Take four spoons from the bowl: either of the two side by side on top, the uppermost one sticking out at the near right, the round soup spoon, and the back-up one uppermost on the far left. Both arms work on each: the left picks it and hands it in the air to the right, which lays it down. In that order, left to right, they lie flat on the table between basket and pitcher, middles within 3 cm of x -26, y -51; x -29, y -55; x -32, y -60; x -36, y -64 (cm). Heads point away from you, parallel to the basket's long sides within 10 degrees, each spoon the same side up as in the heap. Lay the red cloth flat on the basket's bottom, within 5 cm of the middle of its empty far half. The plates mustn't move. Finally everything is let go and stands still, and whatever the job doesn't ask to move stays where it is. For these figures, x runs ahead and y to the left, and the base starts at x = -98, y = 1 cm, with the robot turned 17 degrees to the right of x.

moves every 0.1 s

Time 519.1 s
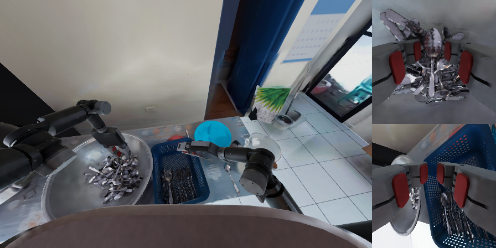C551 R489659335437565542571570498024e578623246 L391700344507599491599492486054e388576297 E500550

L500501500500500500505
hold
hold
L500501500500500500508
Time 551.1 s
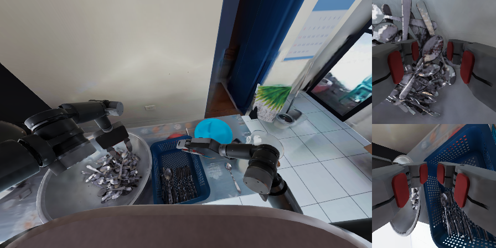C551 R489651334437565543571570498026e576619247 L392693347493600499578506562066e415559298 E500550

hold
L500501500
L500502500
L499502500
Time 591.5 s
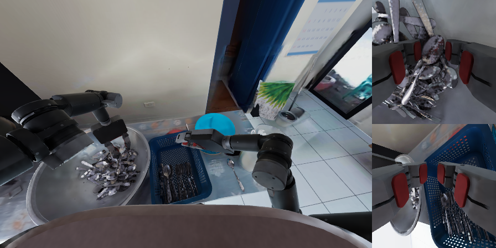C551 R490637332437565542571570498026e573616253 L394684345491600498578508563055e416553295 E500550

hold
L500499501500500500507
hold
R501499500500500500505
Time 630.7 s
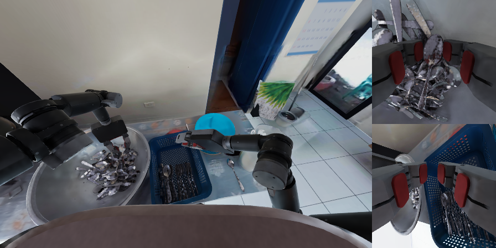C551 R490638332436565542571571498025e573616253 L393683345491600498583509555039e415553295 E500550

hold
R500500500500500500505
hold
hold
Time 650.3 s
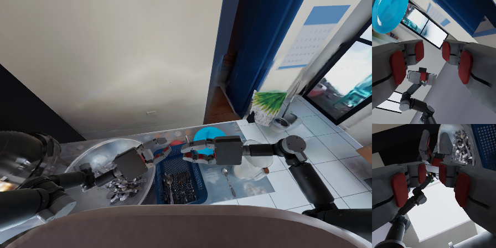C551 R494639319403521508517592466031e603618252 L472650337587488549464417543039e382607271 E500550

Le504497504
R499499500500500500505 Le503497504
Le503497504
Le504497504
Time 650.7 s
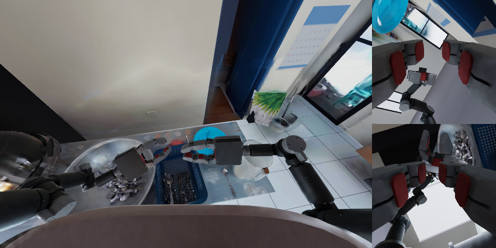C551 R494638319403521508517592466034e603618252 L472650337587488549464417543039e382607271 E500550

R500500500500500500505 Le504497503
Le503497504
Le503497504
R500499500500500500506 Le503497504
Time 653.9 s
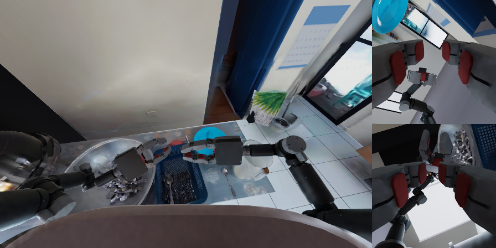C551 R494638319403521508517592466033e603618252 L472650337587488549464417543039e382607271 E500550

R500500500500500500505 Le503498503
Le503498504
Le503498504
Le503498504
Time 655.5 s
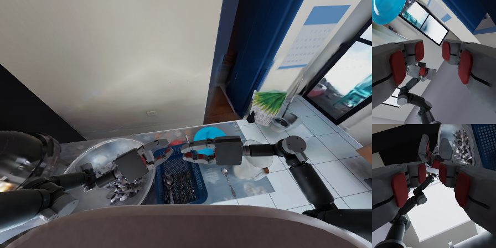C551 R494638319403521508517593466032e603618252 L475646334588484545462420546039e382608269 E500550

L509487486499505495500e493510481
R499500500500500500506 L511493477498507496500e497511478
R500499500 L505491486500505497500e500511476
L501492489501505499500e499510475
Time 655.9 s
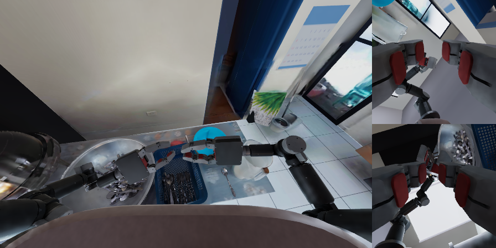C551 R494638319403521508517593466030e603618252 L478643327591481538462422551039e379612262 E500550

R500500500500500500505 L497495492501503501500e495508475
L494499494501502503500e492508474
L491502495502502505500e494506475
L485508501502499508500e494505473
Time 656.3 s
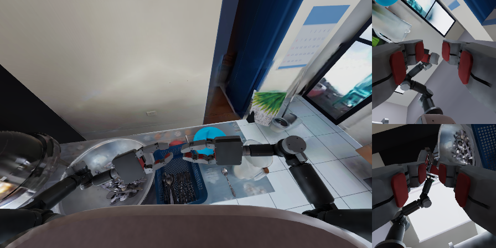C551 R494638319403521508517593466034e603618252 L475643325593485534469419550039e377615250 E500550

R500499500500500500506 L481511504502498510500e493504472
L477513505502497511500e495503475
L474513509501496511500e496502477
R500500500500500500505 L473512510501495511500e497501480
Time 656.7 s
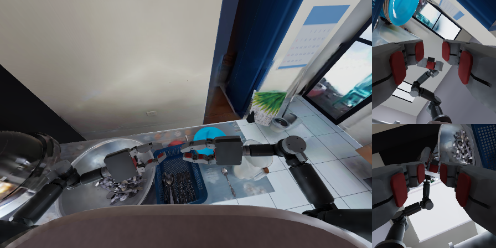C551 R494638319403521508517593466037e603618252 L467648327593498537479415548039e375617240 E500550

L472511511501495510500e497500482
L473510509501495509500e498499485
L477507508501496508500e498499488
L483505506501497506500e499499491
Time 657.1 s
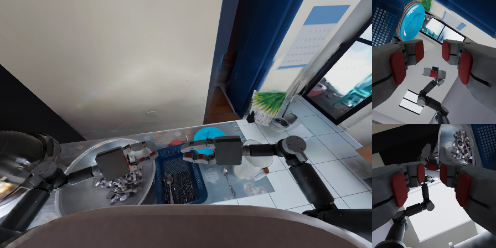C551 R494638319403521508517593466033e603618252 L455652332589511544489411545039e374617234 E500550

L490502504500498503500e500499495
L497500500e500500498
hold
hold
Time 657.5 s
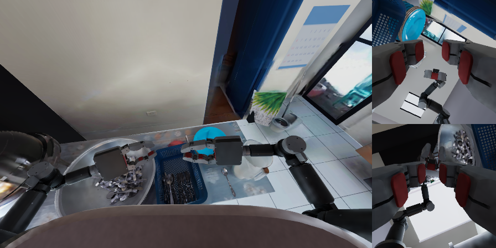C551 R494638319403521508517593466031e603618252 L453653332588513545490411545039e374617232 E500550

hold
R500500500500500500506
hold
hold
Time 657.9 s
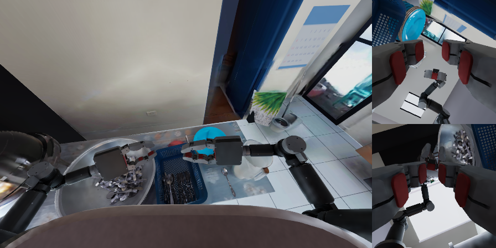C551 R494638319403521508517593466032e603618252 L453653332588513545490411545039e374617232 E500550

hold
hold
hold
hold
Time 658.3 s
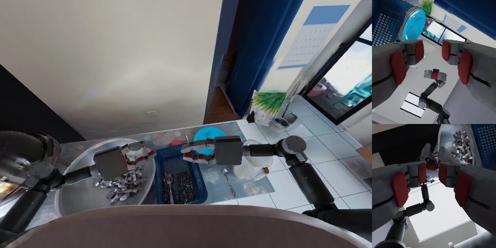C551 R494638319403521508517593466034e603618252 L453653332588513545490411545039e374617232 E500550

R500499500500500500505
hold
hold
R499499500500500500505
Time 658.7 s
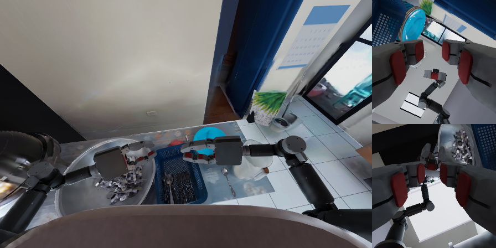C551 R494638319403521508517593466036e603618252 L453653332588513545490411545039e374617232 E500550

hold
hold
R500499500500500500507
hold
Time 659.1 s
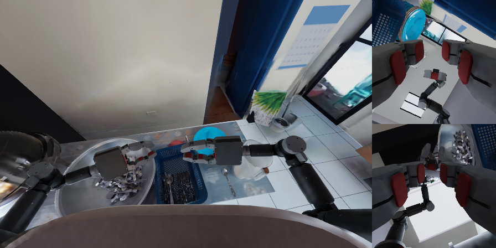C551 R494638319403521508517593466033e603618252 L453653332588513545490411545039e374617232 E500550

hold
hold
hold
hold
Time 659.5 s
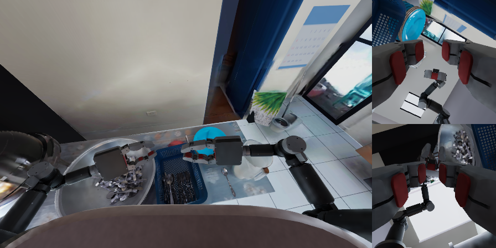C551 R494638319403521508517593466032e603618252 L453653332588513545490411545039e374617232 E500550

hold
R500500500500500500506
hold
hold
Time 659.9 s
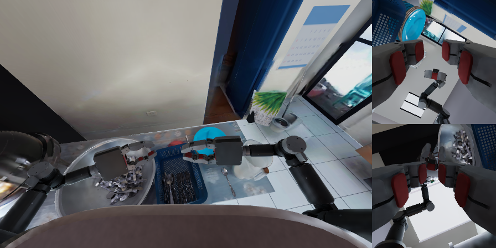C551 R494638319403521508517593466033e603618252 L453653332588513545490411545039e374617232 E500550

R500499500500500500507
hold
hold
hold
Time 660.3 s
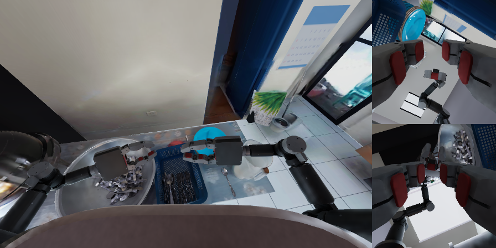C551 R494638319403521508517593466036e603618252 L453653332588513545490411545039e374617232 E500550

hold
hold
hold
hold
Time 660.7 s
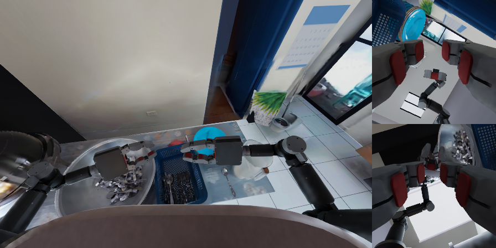C551 R494638319403521508517593466037e603618252 L453653332588513545490411545039e374617232 E500550

hold
hold
R500500500500500500505
L495503500500501504539
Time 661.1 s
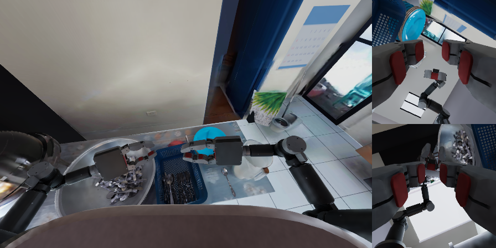C551 R494638319403521508517593466032e603618251 L453653332588514545491411545051e373617232 E500550

L490506500499502509539
R500499500500500500506 L489507499499502511512
L492505499500501508500
L492505499499501508506
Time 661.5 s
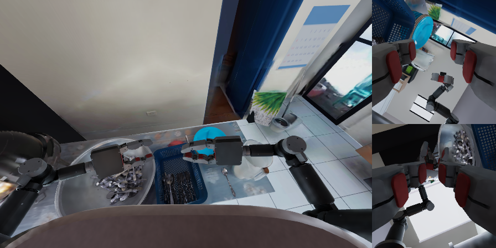C551 R494638319403521508517593466033e603618251 L448656333586526543504411546076e369615231 E500550

L489508498499502510500
L488507498499503511500
L492504499499502508500
L492505500500502508500
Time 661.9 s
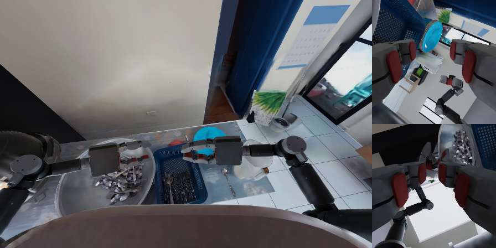C551 R494638319403521508517593466030e603618251 L445659332584538540516413547075e364612232 E500550

R500500500500500500506 L489507499499502510500
L488507499499502511500
L492505499500501508500
L492505500500501508500
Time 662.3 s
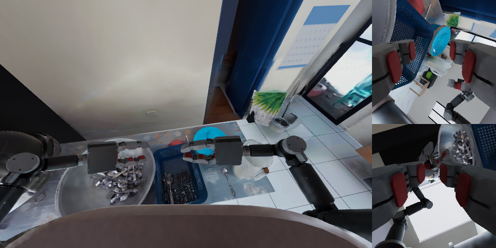C551 R494638319403521508517593466036e603618251 L440662332578550538530418548076e360610233 E500550

L490506500499502510500
L489507499499503511500
L491505499499502508500
L491505499499502509500
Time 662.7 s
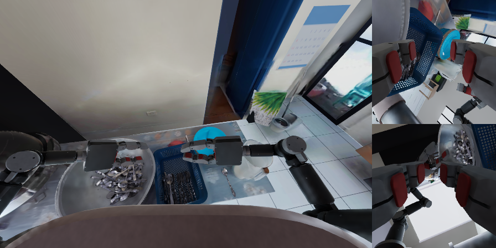C551 R494638319403521508517593466035e603618251 L435665332571562534543424548076e357608236 E500550

L490506500499502511500
L489506500499502511500
R500499500500500500506 L492504500500501507500
L492505500500502508500
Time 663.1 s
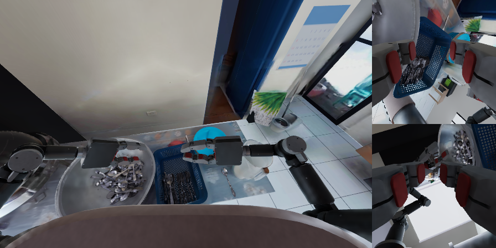C551 R494638319403521508517593466032e603618251 L431668332562571532554431548076e356606241 E500550

L490507499499502510500
R500500500500500500505 L489506500499502511500
L492505499499502508500
L494505500500502507500
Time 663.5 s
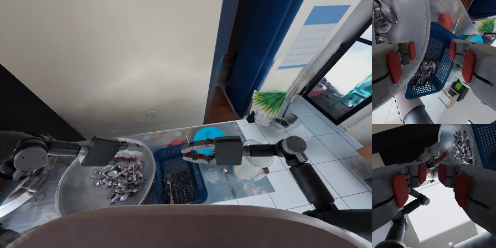C551 R494638319403521508517593466032e603618251 L427671331553580529565440547076e355605246 E500550

L491508500499502508500
L491508500499502508500
L491508501500501509500e506501511
L494506499500501506500e506502507
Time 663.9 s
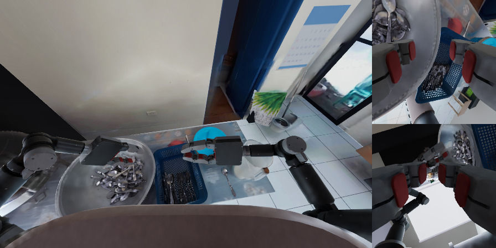C551 R494638319403521508517593466029e603618251 L423674331543586527572449547076e356604250 E500550

R500500500500500500506 L497505499499501504500
L493508500499501506500
L492509500499502507500
L492510499499502507500
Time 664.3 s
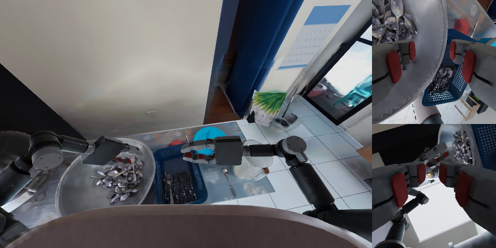C551 R494638319403521508517593466035e603618251 L420678331535590525578457545076e358604253 E500550

L493510500500501507500
L495507500500501505500
L496506499499501504500
R500499500500500500505 L493508499499501506500
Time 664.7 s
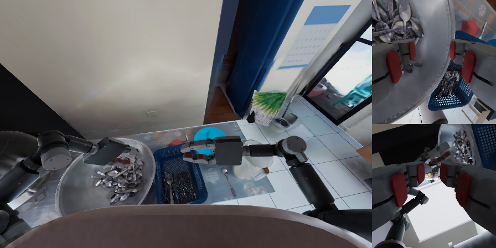C551 R494638319403521508517593466036e603618251 L417682331528593524582464544076e359605256 E500550

L492510499499501507500
L493510500500502507500
R500499500500500500505 L493510500500502507500
R500499500 L495507499499501505500
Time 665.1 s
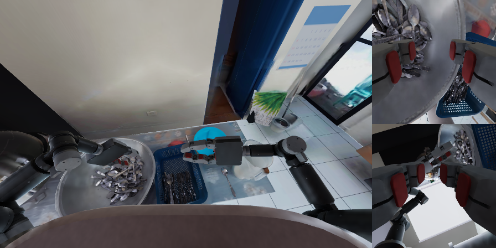C551 R494638319403521508517593466033e603618251 L414686330519596523586473543076e362605259 E500550

L495507500499501505500
L493509500499501506500
L493510499499501506500
L494509499500501505500
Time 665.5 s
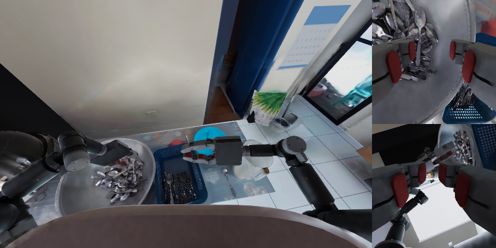C551 R494638319403521508517593466031e603618251 L411690330512597521588480542076e364605261 E500550

L494507500500501505500
L495507499499501505500
L497505500499501504500
L497504500500501503500
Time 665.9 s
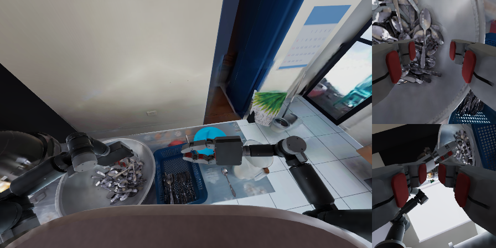C551 R494638319403521508517593466029e603618251 L409693330505598521590487541076e366606263 E500550

R500500500500500500506 L496505500500500503500
L496505499500500503500
L498503500500501503500
L497503500
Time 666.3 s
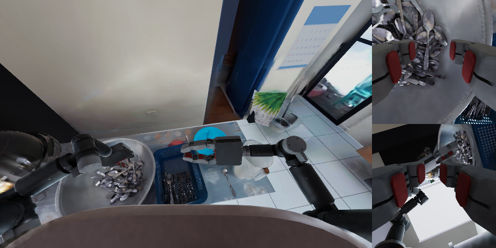C551 R494638319403521508517593466035e603618251 L407695330501598521591491540076e368607263 E500550

L498504499499500502500
L498503499499500503500e508503501
L499502500
L499502500500501501500
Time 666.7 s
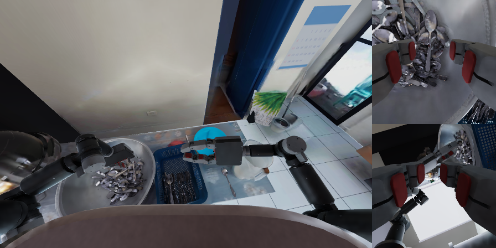C551 R494638319403521508517593466037e603618251 L406696330498598520591494540076e370607264 E500550

L498502500
L498502500500500502500
R500499500500500500505 L498502500
hold
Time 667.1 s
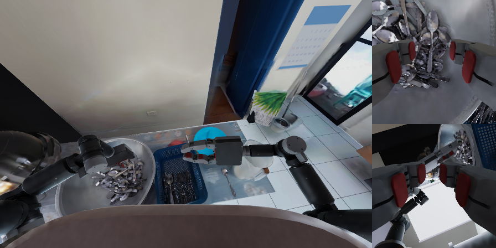C551 R494638319403521508517593466032e603618251 L405697330496598520592496540076e371608264 E500550

L499501500500501501500
R500500500500500500506 L498502500
L499502500500500502500e507504499
L499501500e508504499
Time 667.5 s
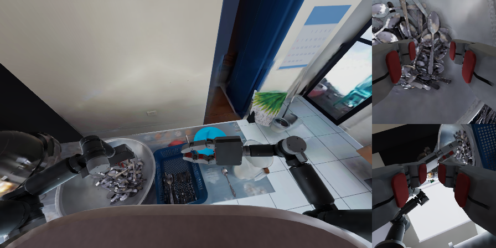C551 R494638319403521508517593466032e603618251 L405698330494598520592498539076e372608264 E500550

R500499500500500500506 L500501499
L498501500500500501500
L498502500499501502500
hold
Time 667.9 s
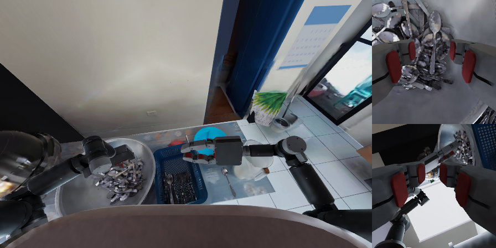C551 R494638319403521508517593466034e603618251 L404699330492598520592500539076e373609264 E500550

hold
Le503502497
Le503502497
R500500500500500500505
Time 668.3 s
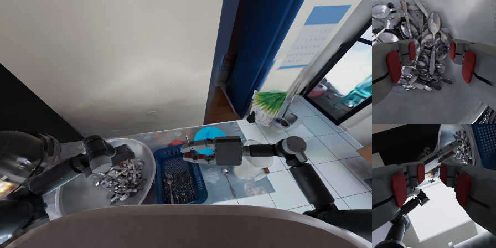C551 R494638319403521508517593466037e603618251 L404699330492598520592500538076e374609264 E500550

hold
hold
R500499500500500500505
hold
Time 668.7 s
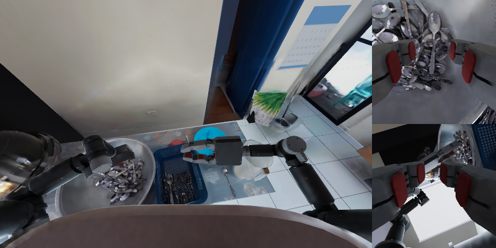C551 R494638319403521508517593466033e603618251 L404699330492598520592500538076e374609264 E500550

hold
hold
hold
hold
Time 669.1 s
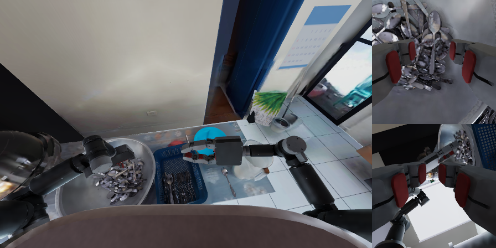C551 R494638319403521508517593466030e603618251 L404699330492598520592500538076e374609264 E500550

hold
R500499500500500500505
hold
hold
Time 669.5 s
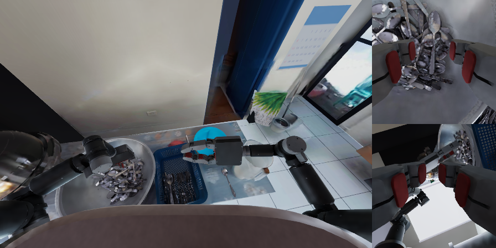C551 R494638319403521508517593466033e603618251 L404699330492598520592500538076e374609264 E500550

R500500500500500500506
hold
hold
hold
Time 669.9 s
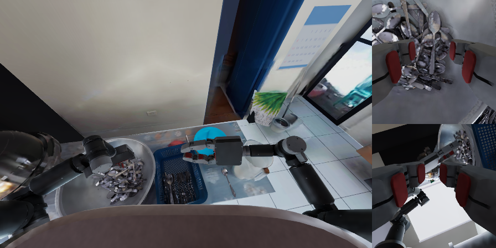C551 R494638319403521508517593466036e603618251 L404699330492598520592500538076e374609264 E500550

hold
hold
hold
R500499500500500500505
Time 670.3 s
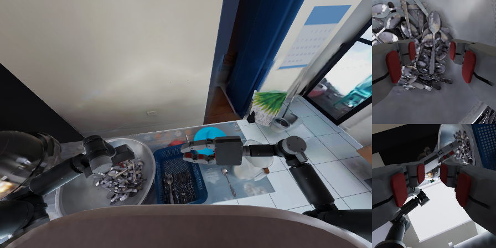C551 R494638319403521508517593466036e603618251 L404699330492598520592500538076e374609264 E500550

hold
hold
hold
hold
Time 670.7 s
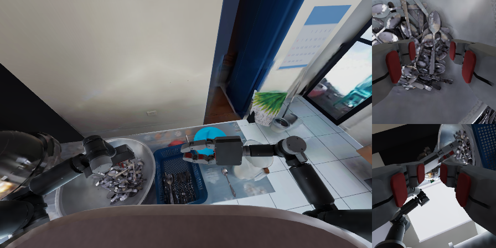C551 R494638319403521508517593466035e603618251 L404699330492598520592500538076e374609264 E500550

hold
hold
R500500500500500500505
hold
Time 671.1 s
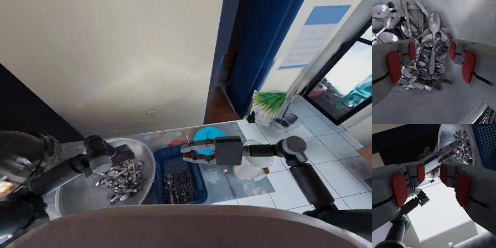C551 R494638319403521508517593466034e603618251 L404699330492598520592500538076e374609264 E500550

hold
hold
hold
hold
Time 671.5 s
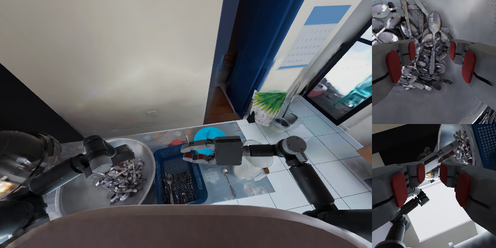C551 R494638319403521508517593466033e603618251 L404699330492598520592500538076e374609264 E500550

hold
hold
hold
hold
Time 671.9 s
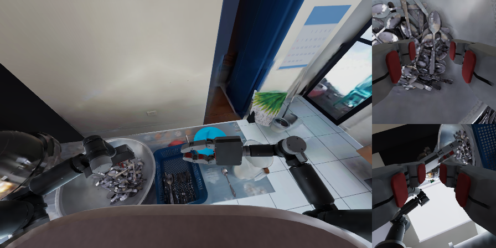C551 R494638319403521508517593466032e603618251 L404699330492598520592500538076e374609264 E500550

hold
R500499500500500500505
hold
hold
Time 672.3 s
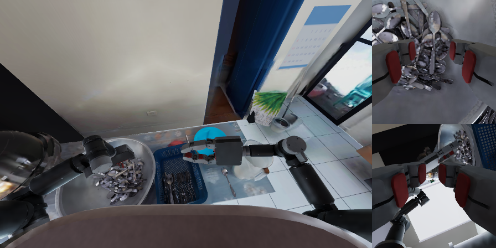C551 R494638319403521508517593466033e603618251 L404699330492598520592500538076e374609264 E500550

hold
hold
hold
hold
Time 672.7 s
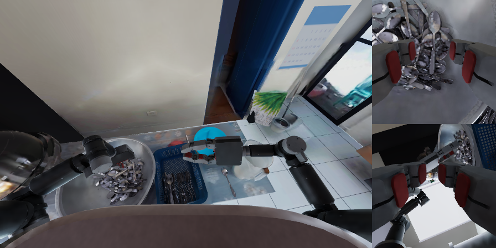C551 R494638319403521508517593466033e603618251 L404699330492598520592500538076e374609264 E500550

R500500500500500500506
hold
hold
R500499500500500500506
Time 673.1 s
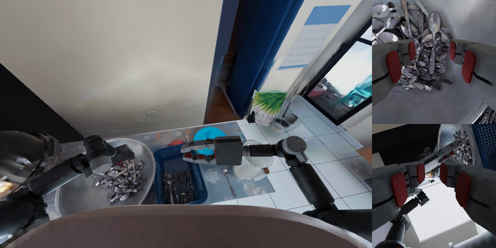C551 R494638319403521508517593466036e603618251 L404699330492598520592500538076e374609264 E500550

hold
hold
hold
R500500500500500500507
